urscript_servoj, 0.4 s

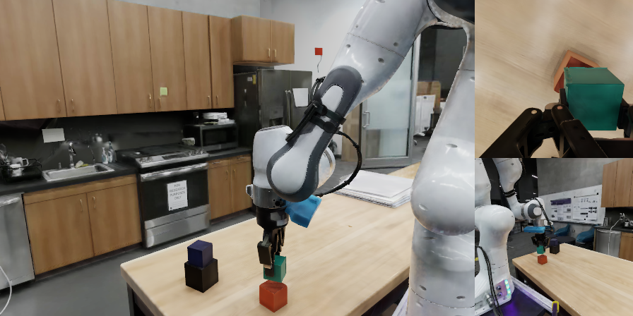R joints 4 -15 6 -167 2 153 -8, 337 53 102, 0 -1 -100, -27 96 -1, 45. Camera -61 650 521, 63 -75 -20, -77 -64 -3
servoj([0.0652, -0.2651, 0.1081, -2.9094, 0.0392, 2.6728, -0.1336])
rq_move(126)

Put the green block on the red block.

servoj([0.0639, -0.2509, 0.1062, -2.8900, 0.0588, 2.6741, -0.1658])
rq_move(241)
